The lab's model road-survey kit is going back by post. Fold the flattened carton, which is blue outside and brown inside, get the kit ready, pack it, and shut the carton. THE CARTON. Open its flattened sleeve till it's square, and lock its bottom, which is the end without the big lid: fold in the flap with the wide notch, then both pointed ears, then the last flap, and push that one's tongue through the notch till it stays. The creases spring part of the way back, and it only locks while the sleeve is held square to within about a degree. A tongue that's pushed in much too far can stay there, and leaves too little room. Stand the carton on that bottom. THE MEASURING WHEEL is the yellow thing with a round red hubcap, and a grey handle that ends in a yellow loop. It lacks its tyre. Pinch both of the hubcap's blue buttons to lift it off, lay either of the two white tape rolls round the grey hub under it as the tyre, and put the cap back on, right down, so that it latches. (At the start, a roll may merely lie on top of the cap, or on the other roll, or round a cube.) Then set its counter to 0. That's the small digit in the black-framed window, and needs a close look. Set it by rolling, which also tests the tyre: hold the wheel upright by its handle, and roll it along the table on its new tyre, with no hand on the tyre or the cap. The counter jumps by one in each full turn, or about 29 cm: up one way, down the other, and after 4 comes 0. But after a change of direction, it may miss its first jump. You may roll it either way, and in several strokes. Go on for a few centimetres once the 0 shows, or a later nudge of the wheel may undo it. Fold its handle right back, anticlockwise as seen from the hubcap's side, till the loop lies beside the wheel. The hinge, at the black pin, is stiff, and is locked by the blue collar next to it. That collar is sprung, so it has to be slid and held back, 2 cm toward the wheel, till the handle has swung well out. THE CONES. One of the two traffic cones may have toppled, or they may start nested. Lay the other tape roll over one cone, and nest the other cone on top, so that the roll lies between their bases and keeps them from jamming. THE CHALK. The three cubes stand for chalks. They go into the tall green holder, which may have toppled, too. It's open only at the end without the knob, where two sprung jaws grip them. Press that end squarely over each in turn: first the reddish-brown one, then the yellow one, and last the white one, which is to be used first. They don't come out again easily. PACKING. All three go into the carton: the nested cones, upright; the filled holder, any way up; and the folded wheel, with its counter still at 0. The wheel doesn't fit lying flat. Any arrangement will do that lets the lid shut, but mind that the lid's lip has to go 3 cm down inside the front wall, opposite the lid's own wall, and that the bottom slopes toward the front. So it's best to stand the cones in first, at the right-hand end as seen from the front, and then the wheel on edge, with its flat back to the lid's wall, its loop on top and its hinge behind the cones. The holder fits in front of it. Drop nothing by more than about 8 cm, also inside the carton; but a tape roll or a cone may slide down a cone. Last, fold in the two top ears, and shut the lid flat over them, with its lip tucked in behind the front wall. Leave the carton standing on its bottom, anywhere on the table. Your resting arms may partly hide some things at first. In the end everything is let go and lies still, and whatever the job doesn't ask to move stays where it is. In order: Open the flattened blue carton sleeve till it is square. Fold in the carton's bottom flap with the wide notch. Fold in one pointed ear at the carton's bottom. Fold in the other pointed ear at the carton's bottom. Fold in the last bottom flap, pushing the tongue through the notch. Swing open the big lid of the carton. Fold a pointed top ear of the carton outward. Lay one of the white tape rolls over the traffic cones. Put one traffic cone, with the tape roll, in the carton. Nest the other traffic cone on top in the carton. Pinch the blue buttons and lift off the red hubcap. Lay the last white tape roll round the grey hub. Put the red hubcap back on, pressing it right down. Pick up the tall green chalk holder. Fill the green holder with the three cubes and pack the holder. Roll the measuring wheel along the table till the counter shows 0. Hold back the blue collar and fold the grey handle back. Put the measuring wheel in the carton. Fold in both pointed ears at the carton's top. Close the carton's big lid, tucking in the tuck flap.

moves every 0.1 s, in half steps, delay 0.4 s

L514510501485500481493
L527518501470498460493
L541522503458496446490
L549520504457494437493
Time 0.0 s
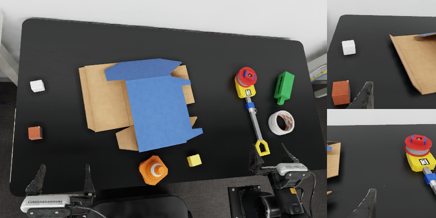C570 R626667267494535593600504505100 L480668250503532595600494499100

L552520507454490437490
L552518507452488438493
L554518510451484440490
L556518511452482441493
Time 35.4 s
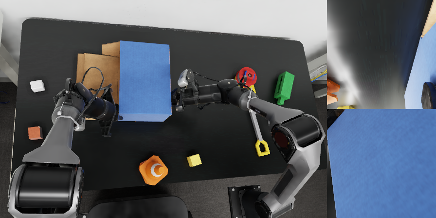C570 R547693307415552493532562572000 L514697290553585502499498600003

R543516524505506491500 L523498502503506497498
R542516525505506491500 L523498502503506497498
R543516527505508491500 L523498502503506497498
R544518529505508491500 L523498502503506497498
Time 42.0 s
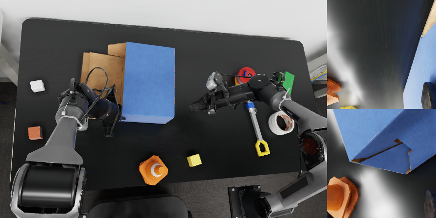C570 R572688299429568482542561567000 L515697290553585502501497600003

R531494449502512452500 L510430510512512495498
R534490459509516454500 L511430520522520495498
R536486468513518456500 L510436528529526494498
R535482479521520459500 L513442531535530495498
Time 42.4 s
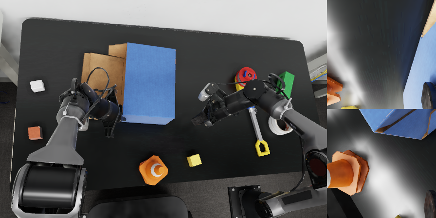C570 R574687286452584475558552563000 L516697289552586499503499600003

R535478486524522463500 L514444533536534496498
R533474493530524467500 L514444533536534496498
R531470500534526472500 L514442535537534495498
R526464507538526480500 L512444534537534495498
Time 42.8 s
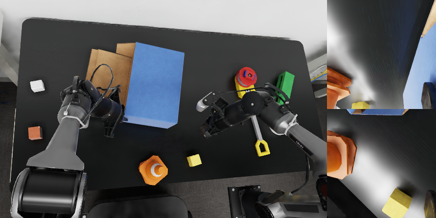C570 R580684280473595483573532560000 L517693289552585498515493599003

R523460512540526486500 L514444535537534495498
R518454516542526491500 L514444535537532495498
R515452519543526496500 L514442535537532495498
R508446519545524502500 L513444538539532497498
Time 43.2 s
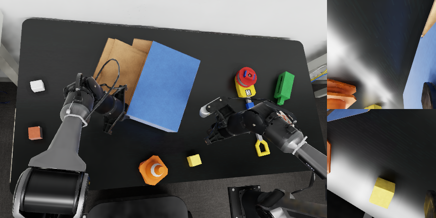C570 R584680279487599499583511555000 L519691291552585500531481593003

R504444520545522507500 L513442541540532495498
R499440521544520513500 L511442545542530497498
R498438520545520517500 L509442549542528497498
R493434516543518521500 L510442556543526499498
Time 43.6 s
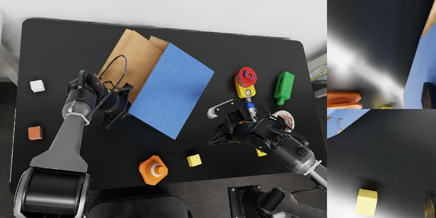C570 R588672280495597523590494544000 L520689294553585502547469583003

R489432514542516525500 L508442561544526497498
R486432511540512530500 L508442566546524499498
R485430510539510532500 L505442569547522500498
R488452507527506524500 L502438578548518499498
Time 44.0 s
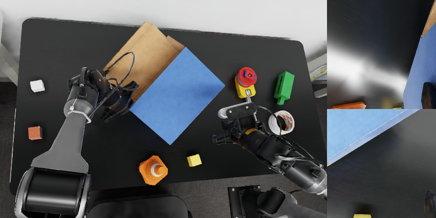C570 R589661283494587549595490530000 L522685298554584506561456565003

R491474505514504514500 L500436582548514499498
R493492501505500506500 L498434587551512499498
R494498499 L497430591551510499498
R496498498 L494426593551508499498
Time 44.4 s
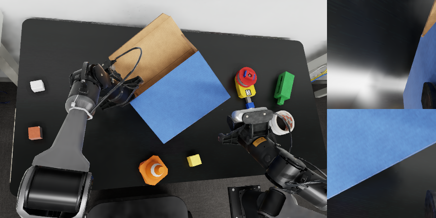C570 R587651285486573567598499522000 L522683305554583514571447546003

R496498498 L491422590551506499498
R494498499 L488420587551506502498
R494498499 L489420584551508502498
R493500498 L488420580549508504498
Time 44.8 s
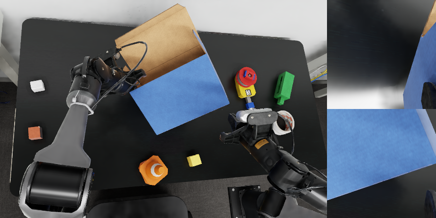C570 R587650285485572568598500521000 L522681314553581524576442529003

R493500498 L487420575548510505498
R494500499 L487418570546510506498
R494498499 L489418566546512509498
R494498499 L493418560546512509498
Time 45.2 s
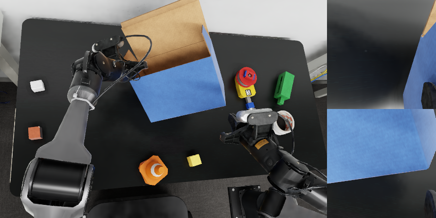C570 R587650285485572568598500521000 L522677324553577536580441510003

R494498499 L494420556545514507498
R494498499 L496422552543514509498
R493498498 L499422550542516510498
R493498498 L501422548542516510498
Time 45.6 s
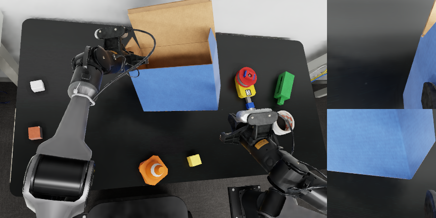C570 R587650285485572568598500521000 L521673331552573545584447490003

R494498499 L504422546542516510498
R496498498 L507424543540518511498
R494498499 L510424541540518511498
R494498499 L514426540539520510498
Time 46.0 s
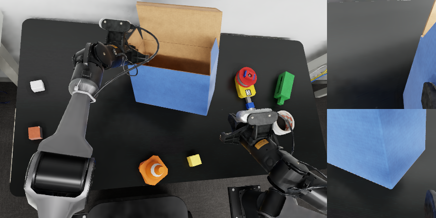C570 R587650285485572568598500521000 L521670337551569550586457471003

R494498499 L516428539539520510498
R494498499 L520432540538520508498
R494498499 L523434541538522508498
R494498499 L525438544538522508498
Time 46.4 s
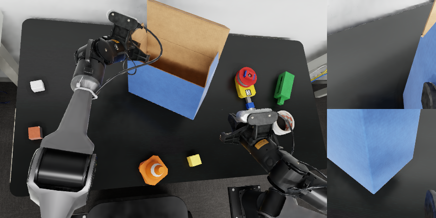C570 R587650285485572568598500521000 L523668341552567554584472454003

R493498498 L527442545538522508498
R493498498 L532450549537524504498
R496498498 L536456551537524501498
L527452540529516497498
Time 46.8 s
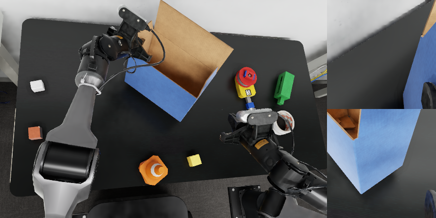C570 R587650285485572568598500521000 L526668345554564555577488438003

L516444523519508495498
L507440512513504494498
L503452510513502494498
L500464510511500494498
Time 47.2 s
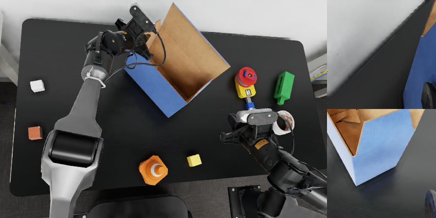C570 R587650285485572568598500521000 L531671351558559555568502426003

L500474510511500494498
L498482510509498495498
L496486511510498497498
L495488512512500498498
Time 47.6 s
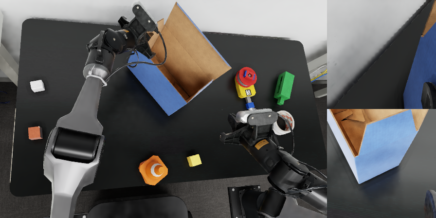C570 R587650285485572568598501522000 L533670353560557555566503425003

L495488512510500500498
L493490511511500501498
L492494512510500502498
L492498512510500502498
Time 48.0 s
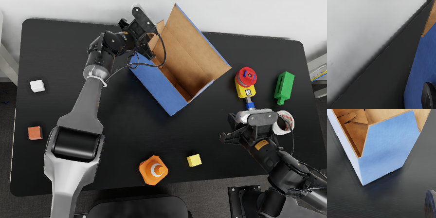C570 R587650285484572568598501522000 L533672353562556556566501425003

L490500510508500504498
L490498510508500504498
L489498509507500505498
L489498509507500505498
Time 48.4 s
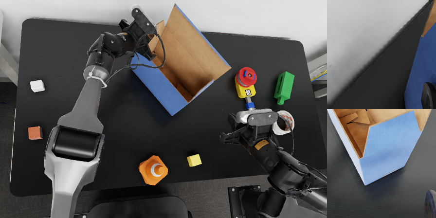C570 R587650285484572568598501522000 L534673353563554556566501425003

L489498509507500505498
L489498509507500505498
L489498509507500505498
L489498509507500505498
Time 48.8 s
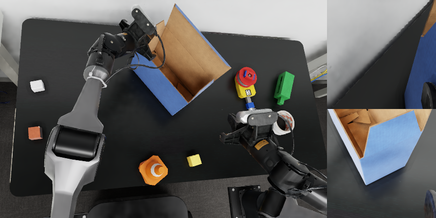C570 R587650285484572568598501522000 L534673353563553556566502425003

L489498509507500505498
L489496509507500505498
L491498508505498503498
L491498508505498503498
L489496506
L489496506
L489496506
L489498506
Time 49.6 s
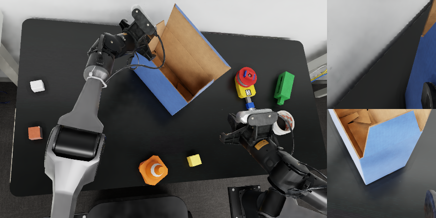C570 R587650285484572568598501522000 L534673353563553557566503425003

L489498506
L489496506
L489496506
R486496527503500500500 L494498505
R472492554504502499500 L497498503
R461488576506502501500 L500498500
R468488562
R468490562506502501500
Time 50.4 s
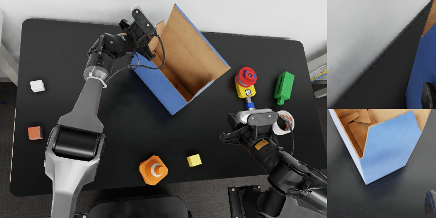C570 R586650285484571568598501522000 L534673353563553557566503425003

R465492570
R459490583506504501500
R471492562
R473498561
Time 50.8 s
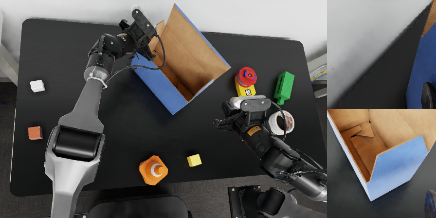C570 R582649294484570570598502520000 L534673353562553558566503425003

R469504569504504499500
R466506575504504499500
R464512579506504501500
R463514582506506501500
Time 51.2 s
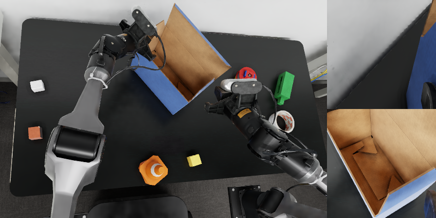C570 R576648305485568572598502519000 L534673353562553558567504426003

R467516576504506502500
R482512576504506502500
R496508581504506502500
R525498578
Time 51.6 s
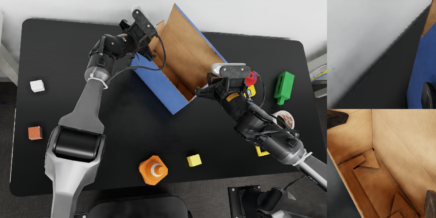C570 R570650317487566574599501517000 L534673353562553558567504426003

R547490573
R557500567
R558512564
R555530561
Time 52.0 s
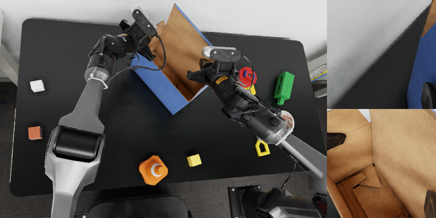C570 R568651328488565575599501514000 L534673353561553559567505426003

R550544558
R545558549
R543570540499500498500
R537580532
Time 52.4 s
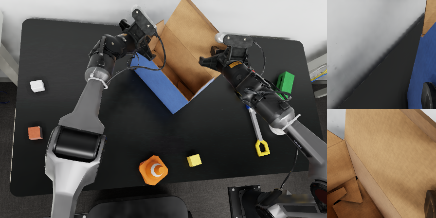C570 R578652339489564576599501514000 L534673354561553559567505426003

R532586526
R511542504490512503500
R495496484484522508500
R489476478484524508500
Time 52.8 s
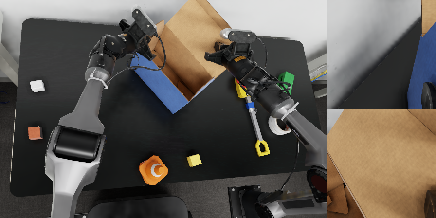C570 R583658345487563577599502515000 L534673354561553559567505426003

R474466462478520511500
R464458449477514513500
R459456443476510515500
R455466436471510518500
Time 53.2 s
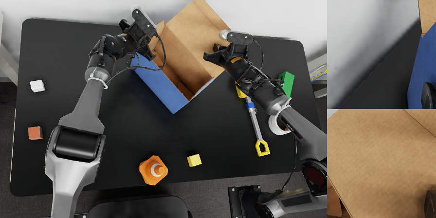C570 R585662346490565575599504509000 L534673354561553559567505426003

R453476430468510518500
R464486444473508514500
R474504446476514515500
R477518447474522516500
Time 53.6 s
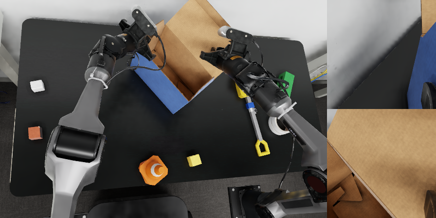C570 R579657338492573568599512500000 L534673354561553559567505426003

R480526441472530520500
R482532437468534521500
R481532436468534521500
R485534435468534518500
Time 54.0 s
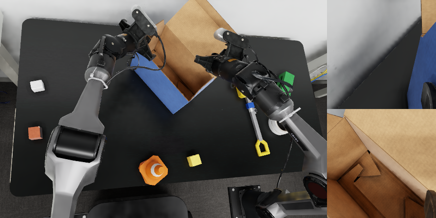C570 R573656330489581557598519492000 L534673354561553559567505426003

R506522435477524513500
R525510436485514507500
R541506436490506503500
R545510438493504501500
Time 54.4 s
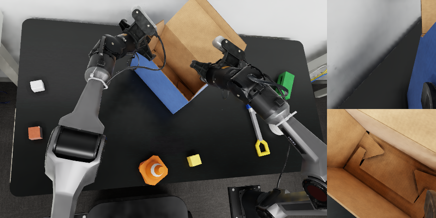C570 R569661320489588546591527470000 L534673354561553559567505426003

R542524445
R540534451
R532546463
R525552474
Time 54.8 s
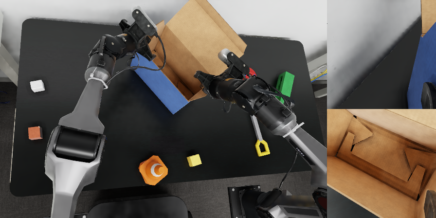C570 R573661311489590542589527464000 L534673354561553559567505426003

R519540485
R515528490
R522496482495502497500
R527478476495502497500
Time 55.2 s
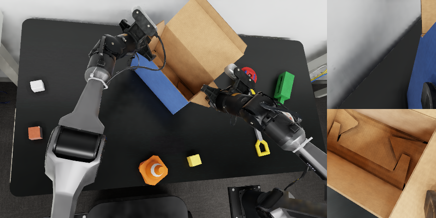C570 R578665304488590542589529464000 L534673353561553559567505426003

R530470473495502497500
R522478479
R517480483
R513480484
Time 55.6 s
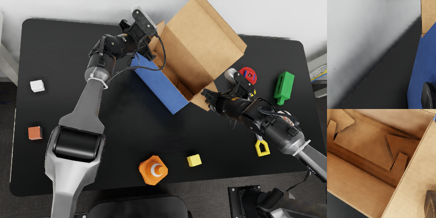C570 R580666302488589543588530464000 L534673353561553559567505426003

R513478484
R513478487
R510480490
R508480491
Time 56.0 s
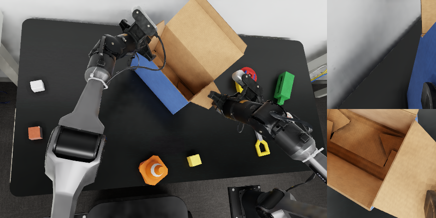C570 R583663299489590542588528463000 L534673353561553559567505426003

R508480491
R506480492
R506484495
R505490496
